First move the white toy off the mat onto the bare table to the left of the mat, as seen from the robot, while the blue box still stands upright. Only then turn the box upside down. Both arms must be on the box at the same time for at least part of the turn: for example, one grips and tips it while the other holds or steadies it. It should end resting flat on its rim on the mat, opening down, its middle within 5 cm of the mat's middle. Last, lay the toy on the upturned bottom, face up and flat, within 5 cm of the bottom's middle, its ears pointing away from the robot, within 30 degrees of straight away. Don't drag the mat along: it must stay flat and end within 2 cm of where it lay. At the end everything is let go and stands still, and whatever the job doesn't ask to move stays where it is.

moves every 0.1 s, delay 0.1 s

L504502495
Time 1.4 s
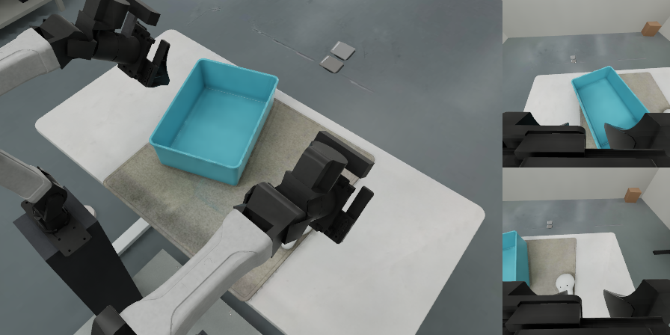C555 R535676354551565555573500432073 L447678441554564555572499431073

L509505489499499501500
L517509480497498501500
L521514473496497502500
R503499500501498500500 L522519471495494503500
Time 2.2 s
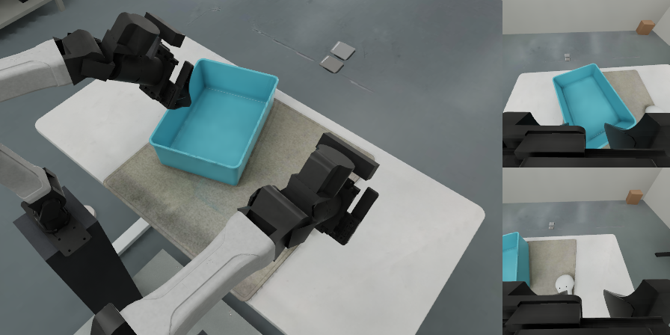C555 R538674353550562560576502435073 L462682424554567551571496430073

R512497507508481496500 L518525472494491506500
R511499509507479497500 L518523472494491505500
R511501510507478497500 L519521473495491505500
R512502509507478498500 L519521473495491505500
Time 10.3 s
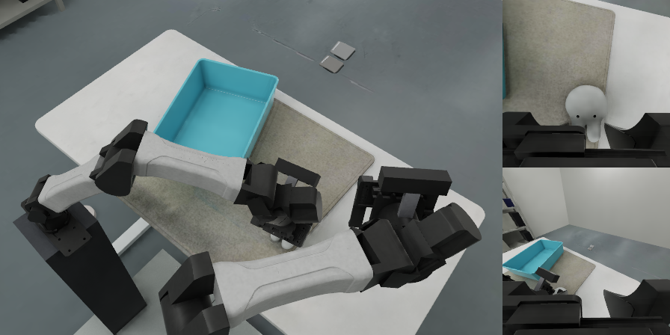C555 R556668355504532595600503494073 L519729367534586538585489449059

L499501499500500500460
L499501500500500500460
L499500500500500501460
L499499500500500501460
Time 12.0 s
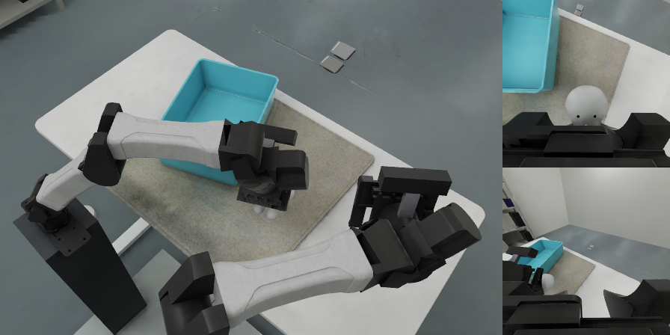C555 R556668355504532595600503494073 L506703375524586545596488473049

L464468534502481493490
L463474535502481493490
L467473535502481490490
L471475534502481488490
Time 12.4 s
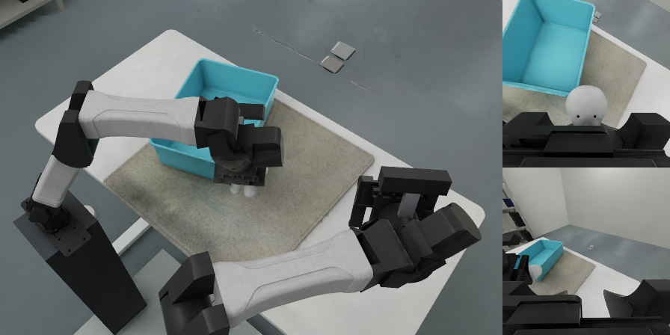C555 R556668355504532595600503494073 L493699384515586549599489490049

L471477534503482488490
L472480534503482488490
L472482534502482488490
L472482534502482489490
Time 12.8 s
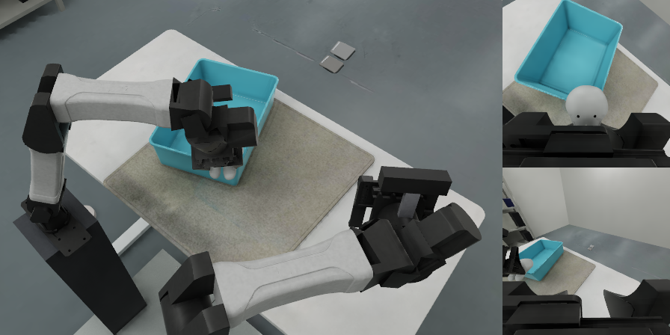C555 R556668355504532595600503494073 L482698393510585551599485506049

L472483534502482489490
L471483533502482489490
L469485533502483490490
L469485532502483491490
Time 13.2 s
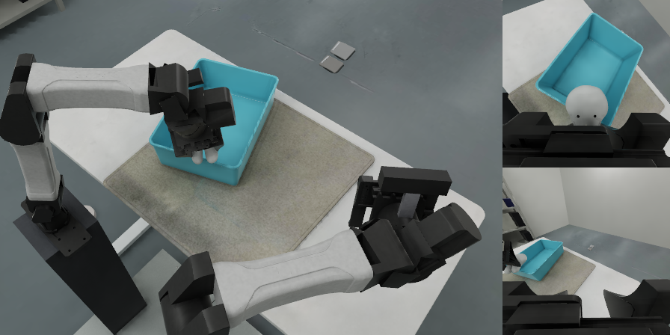C555 R556668355504532595600503494073 L471697402505585552595481523049

L469486532502483491490
L469487531501483492490
L468488530500483493490
L468488530500484494490
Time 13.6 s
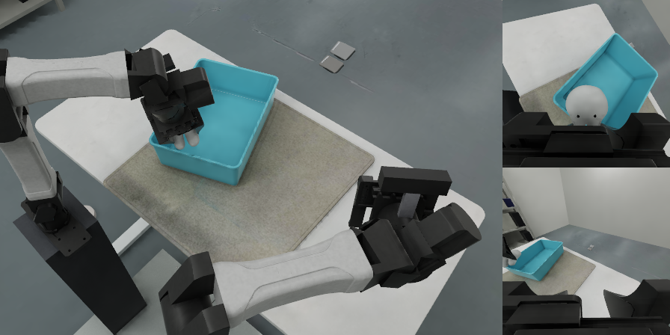C555 R556668355504532595600503494073 L460696412498585552589478539049

L467489528499484494490
L466491526499485496490
L465492526499485496490
L465495524499485498490
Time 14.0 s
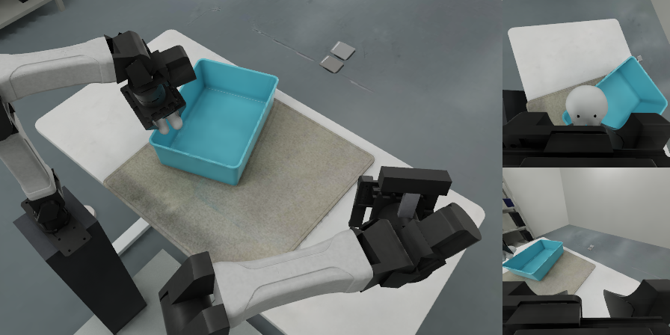C555 R556668355504532595600503494073 L449695422491586550580477555049

L464497524498486499490
L465502523498486500490
L465506522498486500490
L467511520498487501490
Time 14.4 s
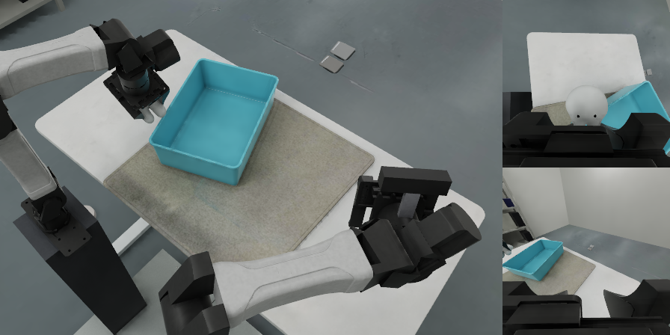C555 R556668355504532595600503494073 L438698430480587544570481569049

L471513520499487501490
L476518520500487501490
L478523520500487502490
L480530519500486504490
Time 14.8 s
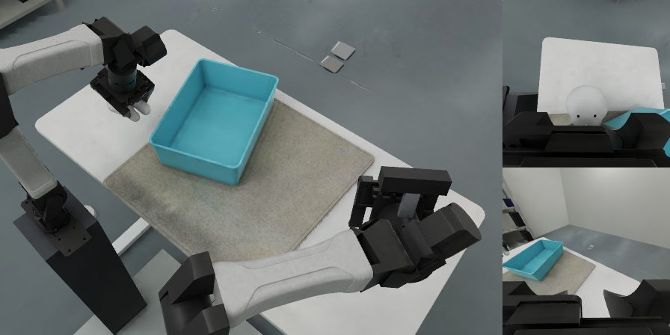C555 R556668355504532595600503494073 L428705436471588537560486579049

L481532520501485504490
L484533520502486504490
L485530520504487503490
L490520517505491502490
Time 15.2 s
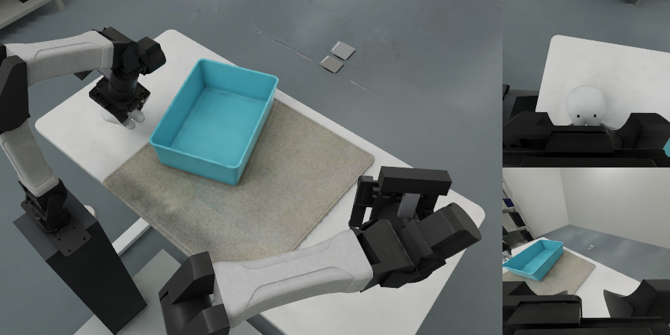C555 R556668355504532595600503494073 L422717439461588528550494587049

L493516514506494501490
L496513513506496500490
L495514512506497500490
L494513512505497500490
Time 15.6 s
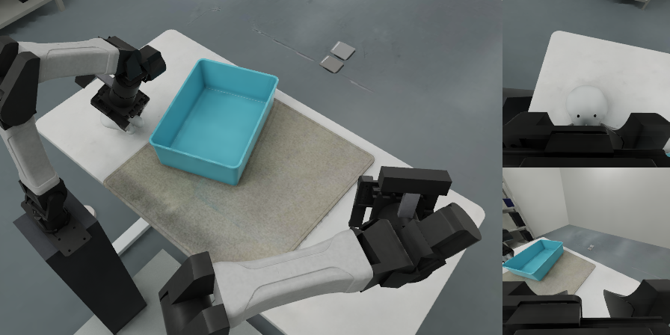C555 R556668355504532595600503494073 L421724440460587527547494588049

L495510511505498500490
L497507511505499500490
L498506509504499500490
L497506508504499501490
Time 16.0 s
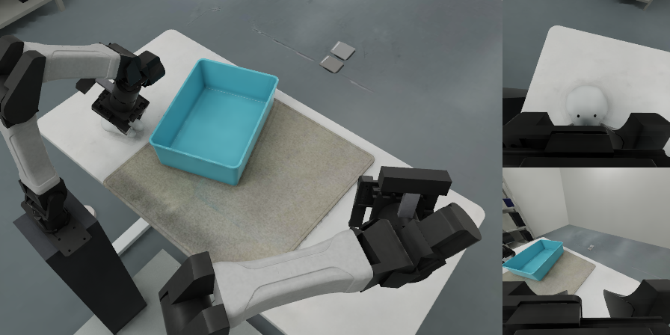C555 R556668355504532595600503494073 L420728442460587528545492589049

L496506507504499501490
L496506506503500501490
L496502506503500501490
L497500507503500501490
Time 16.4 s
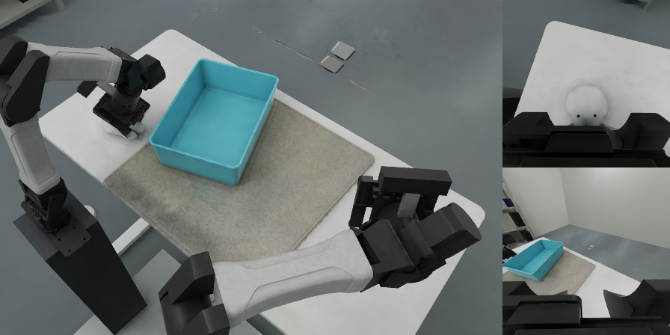C555 R556668355504532595600503494073 L420730442461587529545491589049

L497498506503499501490
L496498505503499502490
L496498505503499502490
L496497505503499502490
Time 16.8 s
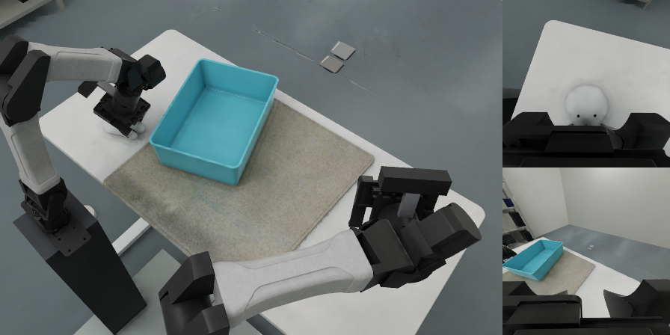C555 R556668355504532595600503494073 L420730443460587529545491589049

L497498504
L497498503
L498499502
hold
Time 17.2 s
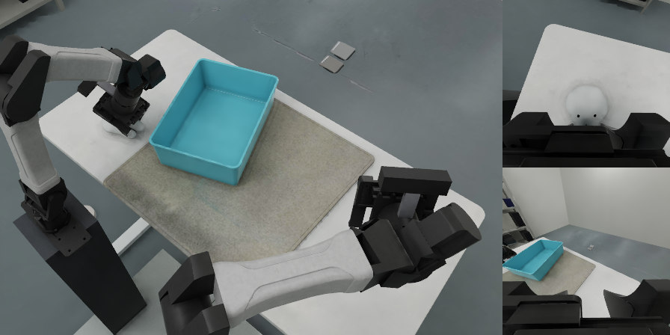C555 R556668355504532595600503494073 L419730443459586531545490589049

hold
hold
L501499500500500499527
L501499500500500499527
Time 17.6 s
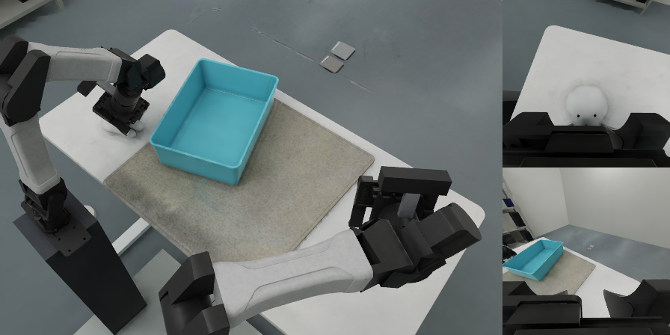C555 R556668355504532595600503494073 L419730443459586531545490589049

L500499500500500499526
L501499499500500499506
hold
hold
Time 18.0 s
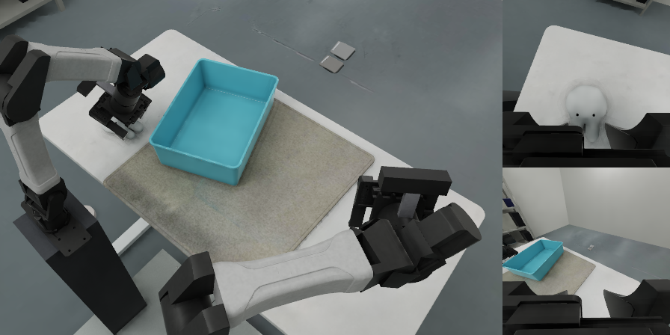C555 R556668355504532595600503494073 L419730443459586531545490589075

hold
L501499499
L501498499
L504488498
L507478497
L511468496500504500500
L515461497501507501500
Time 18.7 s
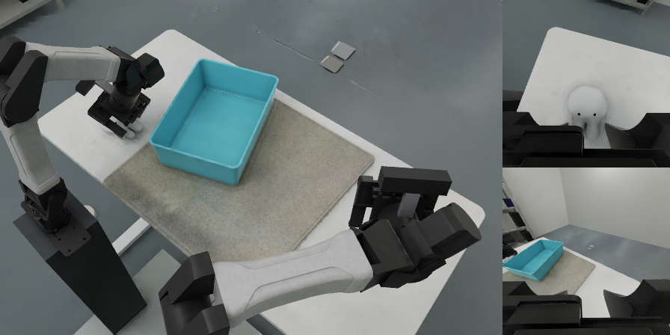C555 R556668355504532595600503494073 L419727443459586531545490589075

L515464497501514503500
L512468496501520506500
L508473496501525508500
L509474498503527509500
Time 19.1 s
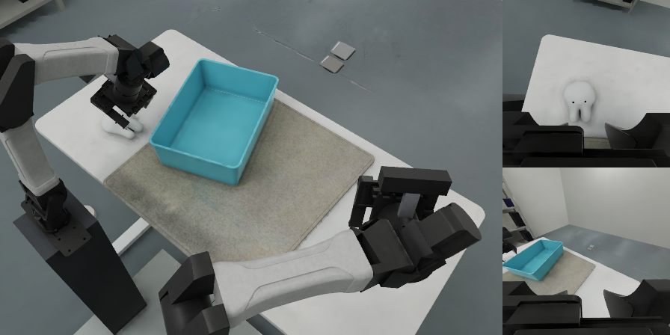C555 R556668355504532595600503494073 L425717442464585539558488581075

L512473502504528508500
L515473505506529508500
L518473508507530507466
L520474509508530506466
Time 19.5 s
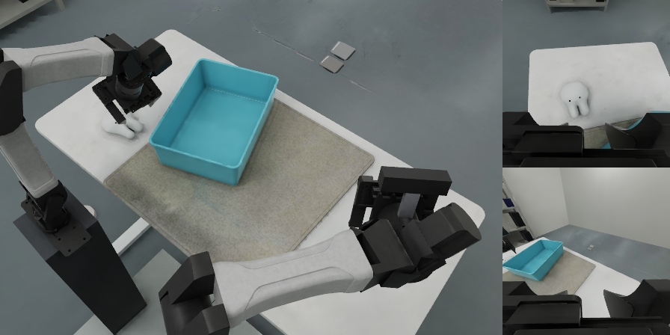C555 R556668355504532595600503494073 L429711441472581551580491559050

L522474510508530505480
L523475511509529505500
L524476511509529505500
L525477510509530504500
